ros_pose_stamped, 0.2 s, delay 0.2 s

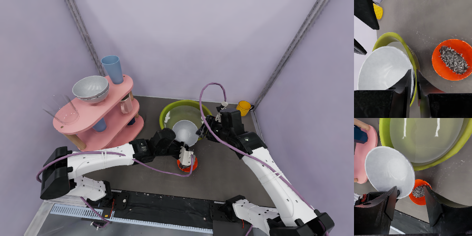R 287 -137 251, 65 41 -64, 8 -88 -48, 51. L 236 -62 193, 33 -80 -50, -76 9 -64, 7. Camera -87 -35 827, 62 4 -79, 9 -100 2
right_pose: {position: {x: 0.2869, y: -0.1365, z: 0.2506}, orientation: {x: -0.904, y: 0.047, z: -0.347, w: 0.245}}
right_gripper: {position: 0.0508}
left_pose: {position: {x: 0.2358, y: -0.0622, z: 0.1934}, orientation: {x: 0.461, y: -0.733, z: 0.492, w: 0.086}}
left_gripper: {position: 0.0070}

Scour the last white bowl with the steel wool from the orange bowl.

right_pose: {position: {x: 0.2729, y: -0.1312, z: 0.2223}, orientation: {x: -0.927, y: 0.206, z: -0.259, w: 0.176}}
right_gripper: {position: 0.0518}
left_pose: {position: {x: 0.2533, y: -0.0146, z: 0.1846}, orientation: {x: 0.458, y: -0.737, z: 0.489, w: 0.087}}
left_gripper: {position: 0.0000}
